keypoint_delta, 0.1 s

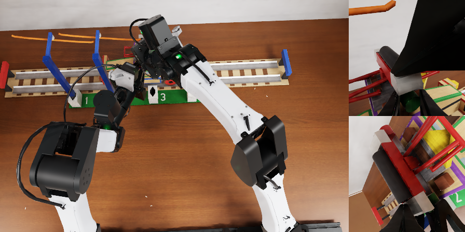R -97 700 468, -47 70 54, 49 71 -50, 0. L -100 735 458, 42 -3 91, 91 0 -42, 20. Camera 899, 0 93 37, 100 0 0

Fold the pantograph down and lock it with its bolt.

R499520503512520487513517485 L498500499500500500512500496
